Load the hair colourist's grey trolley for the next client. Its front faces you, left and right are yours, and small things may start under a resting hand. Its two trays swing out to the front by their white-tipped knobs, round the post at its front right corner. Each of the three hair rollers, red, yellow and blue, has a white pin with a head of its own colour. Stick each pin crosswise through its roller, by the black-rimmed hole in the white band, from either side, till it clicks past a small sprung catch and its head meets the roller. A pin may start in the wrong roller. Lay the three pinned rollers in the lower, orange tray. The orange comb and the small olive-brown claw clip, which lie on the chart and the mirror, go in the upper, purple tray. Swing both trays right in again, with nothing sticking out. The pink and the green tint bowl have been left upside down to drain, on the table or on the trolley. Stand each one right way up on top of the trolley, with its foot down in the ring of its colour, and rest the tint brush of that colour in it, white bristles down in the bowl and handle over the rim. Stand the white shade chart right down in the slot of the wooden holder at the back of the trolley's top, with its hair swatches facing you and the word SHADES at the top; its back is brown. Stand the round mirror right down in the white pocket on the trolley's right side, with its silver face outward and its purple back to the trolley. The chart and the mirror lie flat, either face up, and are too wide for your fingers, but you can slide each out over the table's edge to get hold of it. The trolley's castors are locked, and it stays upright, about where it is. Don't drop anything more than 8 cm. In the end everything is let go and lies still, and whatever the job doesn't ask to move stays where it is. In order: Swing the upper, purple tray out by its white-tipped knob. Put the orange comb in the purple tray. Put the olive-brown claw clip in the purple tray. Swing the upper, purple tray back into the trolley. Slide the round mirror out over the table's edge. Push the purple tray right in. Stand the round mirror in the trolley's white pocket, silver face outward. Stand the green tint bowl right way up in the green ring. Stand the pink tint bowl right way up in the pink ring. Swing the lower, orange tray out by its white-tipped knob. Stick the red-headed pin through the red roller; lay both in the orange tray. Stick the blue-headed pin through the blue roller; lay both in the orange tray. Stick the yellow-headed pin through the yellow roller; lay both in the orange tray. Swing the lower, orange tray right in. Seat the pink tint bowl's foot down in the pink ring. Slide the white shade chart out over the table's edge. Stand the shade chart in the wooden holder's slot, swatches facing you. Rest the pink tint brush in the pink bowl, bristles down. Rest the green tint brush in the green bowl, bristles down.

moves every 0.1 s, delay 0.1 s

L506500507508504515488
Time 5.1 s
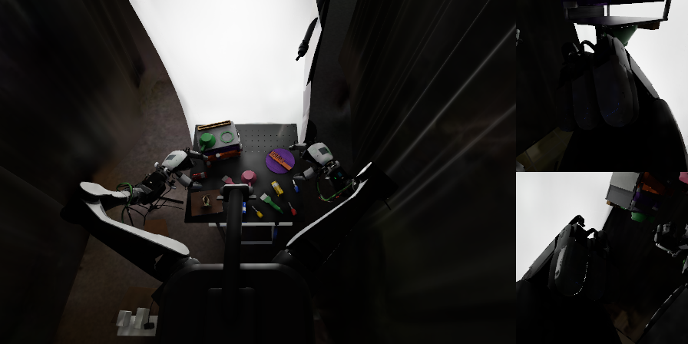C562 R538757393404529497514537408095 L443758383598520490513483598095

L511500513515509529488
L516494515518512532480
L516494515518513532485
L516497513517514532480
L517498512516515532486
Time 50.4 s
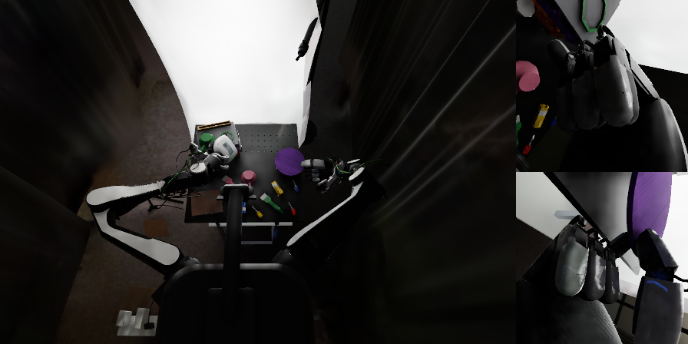C562 R547775402418482554507403477006 L459754394510599494556499583058

R463456491537485510498 L495484490477483470492
R460461491537490509498 L494485490477482470490
R458463491538494508498 L494485490477482470493
R456465489538501505498 L494485490477482470491
R453466488538506503498 L494485491477482470494
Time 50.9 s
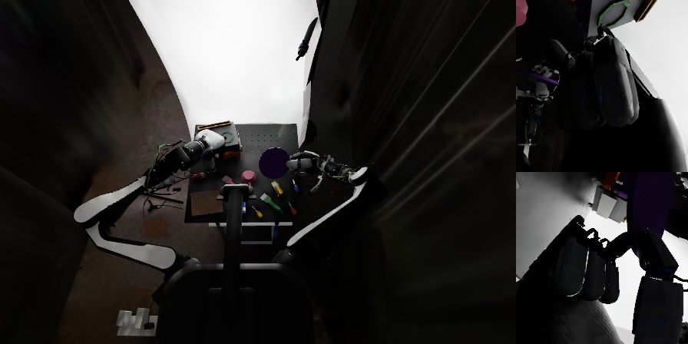C562 R526760394411454508524440423006 L459746387562572469534512594046

R448470484533513497498 L493491496486489482500
R444473483529520494498 L493497501496495494500
R442479480517524488498 L496499502
R441486479508525483498
R440496477499519477498
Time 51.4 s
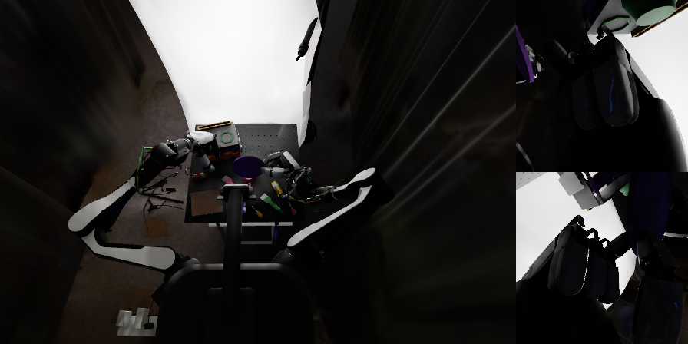C562 R500754384404478514489484402006 L457744386576557469526518595043

R438503476493513474498
R457501482492506488498
R476496489494501503498
R494498498498500503498
R503501503
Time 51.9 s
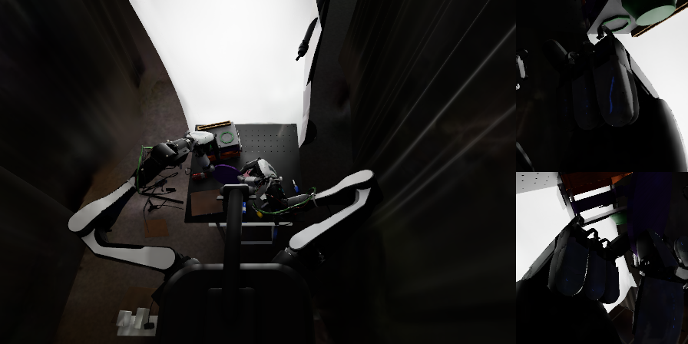C562 R483755377403500525476482405006 L457744386576557469526518595043

R502500502
R502500502
R502500502
R502500502
hold
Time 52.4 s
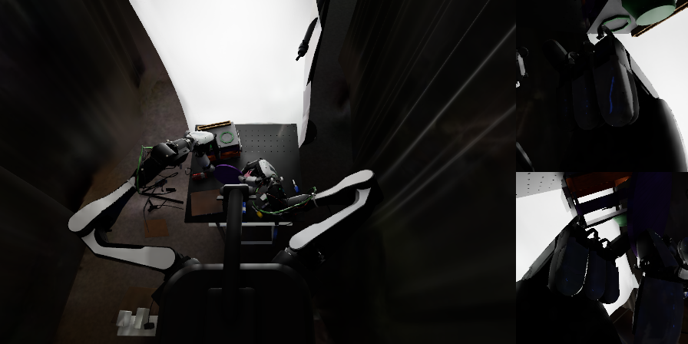C562 R484755377403501525475482405006 L458744386576557469526518595043

hold
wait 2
L504508500499499500500
L507513499
L506516498499500501500
L504510498
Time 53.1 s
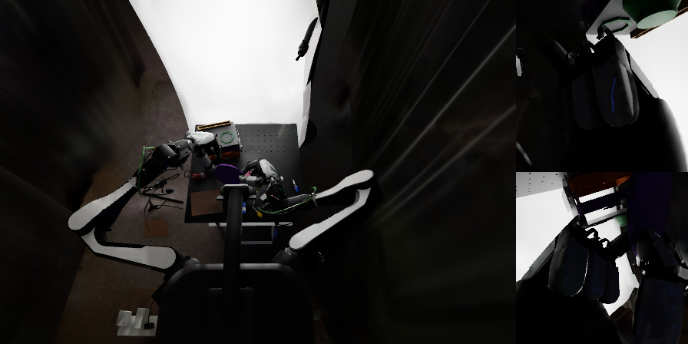C562 R484755377403501526475482405006 L459747387578555470523518595043

L504508498
L504508497
L504509496
L504508496
L504508496
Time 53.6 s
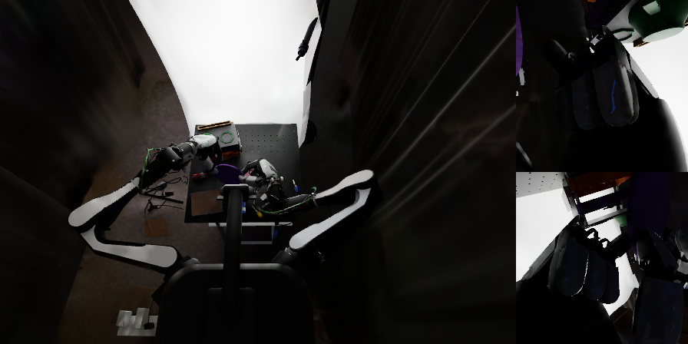C562 R484755377403501526475482405006 L460750386578555470523518595043

L504508496
L504507497
L502504497500501500460
L502502498500501500460
L501501499499500500475
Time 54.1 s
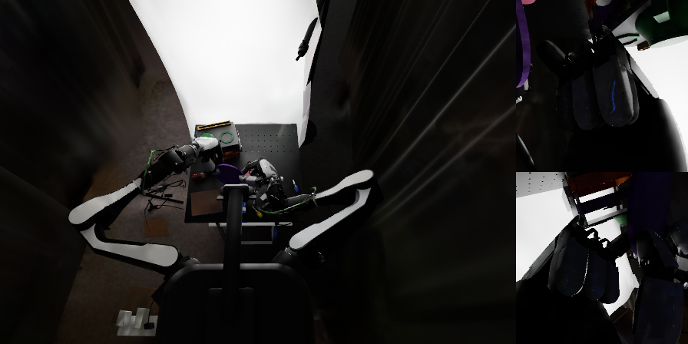C562 R484755377403501526475482405006 L461752385578555470524518595008

L500501499499500500493
hold
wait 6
R500500500500500499538
R500500500500500500538
R515488496501500500527
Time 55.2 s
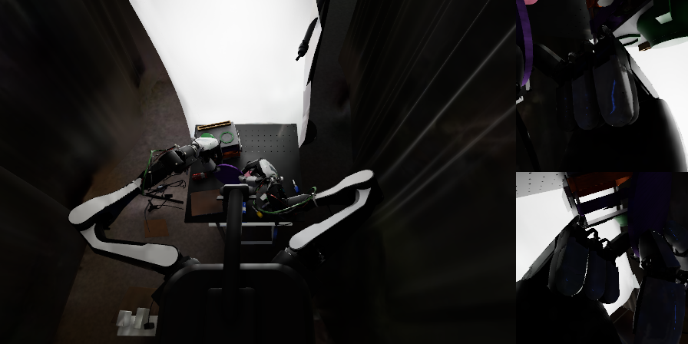C562 R484755378403500526475482405020 L461752385577555469524519595004

R530478491501500499518
R524466497511495495510
R512460505520489492507
R497456508526484491500 L503483508511503499500
R490455508528482490500 L506465516521506497500
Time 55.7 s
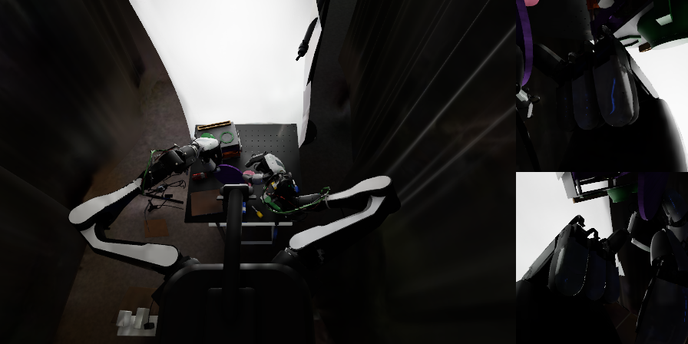C562 R489739376401502511489505401032 L461752386577557470525516595004

R487456509529482489500 L509454521528508496500
R487456510529482489500 L509453523529508496500
R486455510529481490500 L511453523530510499500
R486456510530481490500 L514451524531511501500
R493474508519489493500 L517455529533516504500
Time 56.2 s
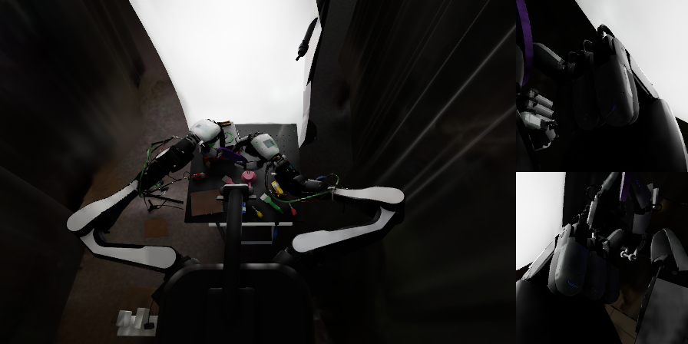C562 R481717379403518482524551417032 L466729397575565489540469586004

R499492505507497496500 L518463535535521509500
R499503501 L514483536528521513500
R499502499 L510500536523519519500
L510512537519518524500
L514515535515518525500
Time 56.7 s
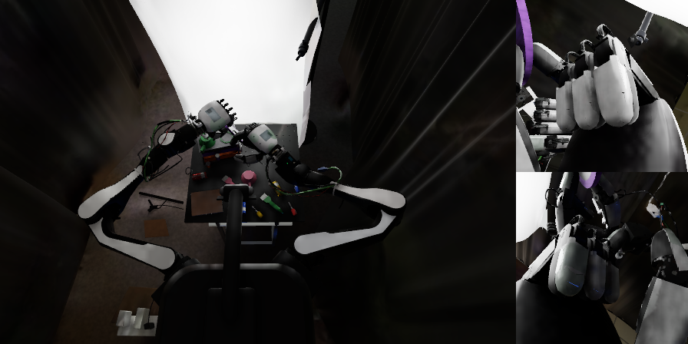C562 R481715381404522482528556422032 L472722413553585500574454548004

L516523534511517528500
L518528532508515530500
L516526525504511525500
L514521518502508518500
L511519515501506515500
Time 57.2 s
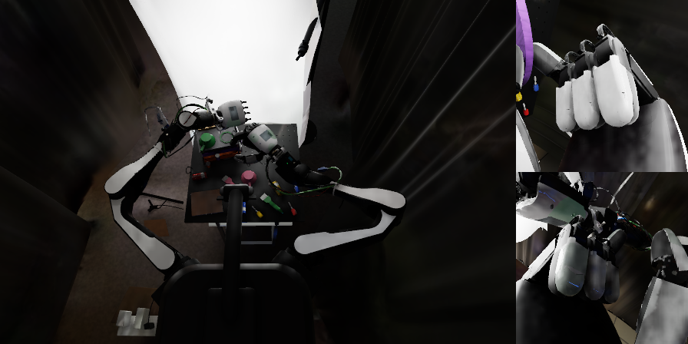C562 R481715381404522482528556422032 L477734426513599501596487526004

L509520514500505516500
L506512509500502510500
L506504504501501503500
L503500501
hold
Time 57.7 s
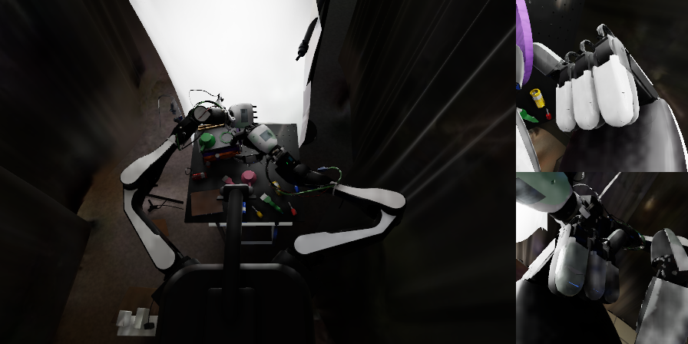C562 R481715381404522482528556422032 L479740429499600500598501521004

L499498502
L499498502
L499498501
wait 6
L498500501500499500500
L496499503500497501500
L496505502499498502500
